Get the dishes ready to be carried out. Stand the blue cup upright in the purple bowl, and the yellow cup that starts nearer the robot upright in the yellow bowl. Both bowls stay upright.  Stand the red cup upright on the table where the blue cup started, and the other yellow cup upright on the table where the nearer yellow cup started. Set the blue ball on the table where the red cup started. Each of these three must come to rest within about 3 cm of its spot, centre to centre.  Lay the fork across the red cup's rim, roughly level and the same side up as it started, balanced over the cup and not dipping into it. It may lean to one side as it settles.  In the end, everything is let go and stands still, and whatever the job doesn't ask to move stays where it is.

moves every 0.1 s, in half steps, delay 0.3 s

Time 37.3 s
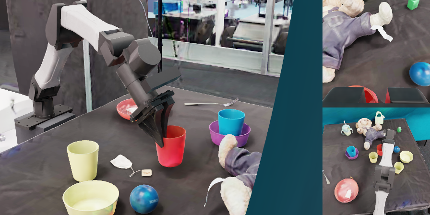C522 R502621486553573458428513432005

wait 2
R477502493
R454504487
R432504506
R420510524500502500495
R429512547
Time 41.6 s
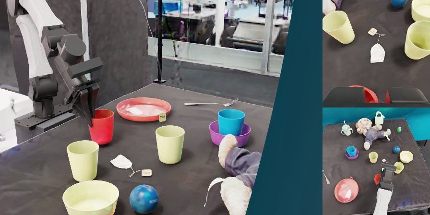C522 R452630533550573454424512436007

R498504502
R498504502
R498502502
hold
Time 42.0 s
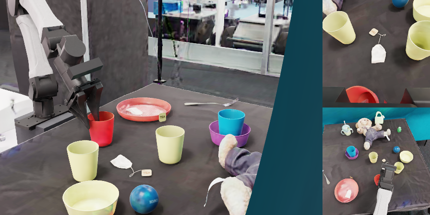C522 R453630533551572454424513436028

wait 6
R498480500
R498458502
R499426494
R502394484
R507406459492506503500
R504440447489510509500
R501484439492514517500
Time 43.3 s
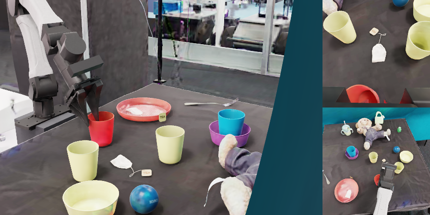C522 R453623532551573454424513436028

R496504432492516521500
R497498422486516520500
R502484415482516516500
R504472429479512511500
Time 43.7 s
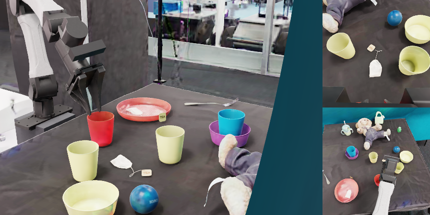C522 R456619523547573450422508438028

R508468431479512507500
R508466435478510505500
R510468432478510503500
R511470438480510502500
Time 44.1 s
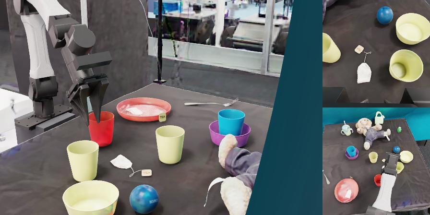C522 R455621515537575446419498442028

R508468451482508500500
R508466453482506500500
R509466455484506500500
R511468454484506500500
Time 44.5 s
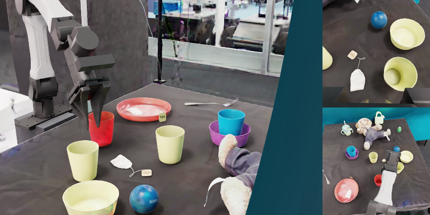C522 R456621510534575443417494444028

R511470454484506500500
R509470455484508500500
R509470457484508500500
R508468463486506498500
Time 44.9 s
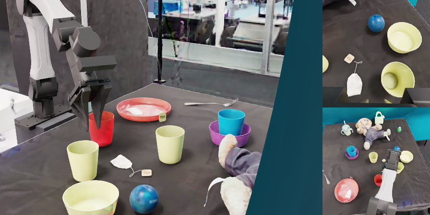C522 R457621507532574441417492445028

R508468469486504498500
R507468473488504497500
R507468473488504497500
R507468473488504497500
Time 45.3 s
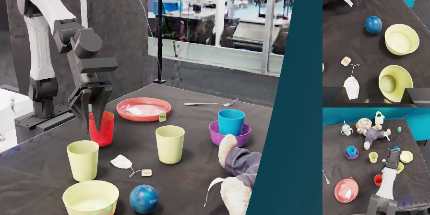C522 R457621505531573439417490446028

R507472477490504497500
R504484485494502499500
R502496496
hold
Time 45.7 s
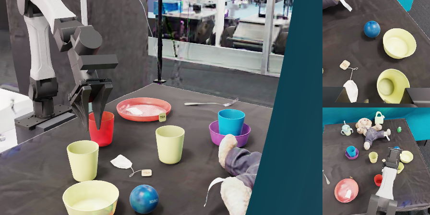C522 R458618502531570436416489447028

R498504502
R498504502
R498502502
R500502504
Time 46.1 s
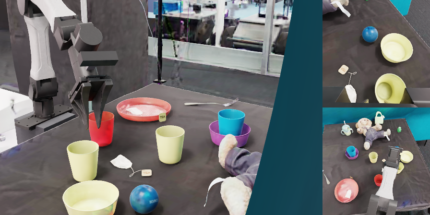C522 R458617501530569435415488448028

hold
R500502502
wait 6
R507512489
R513524476
R518536466
R521540459
R518534464495502495500
R516530468491502493500
R513522474491502491500
